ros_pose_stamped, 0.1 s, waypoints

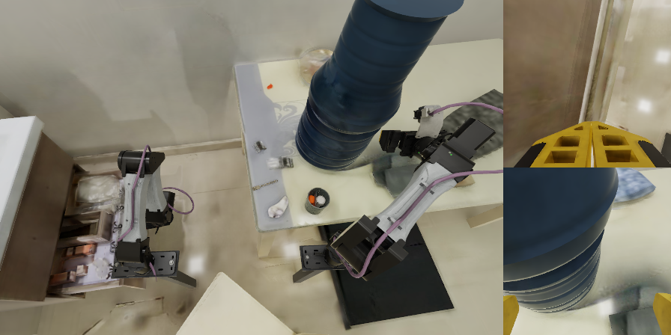R 276 -478 695, 85 -1 -53, -1 -100 0, 94. L 211 394 190, 20 61 -77, 30 -78 -55, 0. Camera -139 -33 1286, 48 -2 -88, -4 -100 0
right_pose: {position: {x: 0.2758, y: -0.4783, z: 0.6945}, orientation: {x: 0.874, y: -0.005, z: 0.485, w: 0.001}}
right_gripper: {position: 0.0944}
left_pose: {position: {x: 0.2115, y: 0.3943, z: 0.1896}, orientation: {x: -0.932, y: -0.115, z: -0.145, w: 0.311}}
left_gripper: {position: 0.0000}

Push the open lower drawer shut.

right_pose: {position: {x: 0.2758, y: -0.4781, z: 0.6946}, orientation: {x: 0.874, y: -0.004, z: 0.485, w: 0.001}}
left_pose: {position: {x: 0.2070, y: 0.4186, z: 0.1891}, orientation: {x: -0.916, y: -0.137, z: -0.152, w: 0.344}}
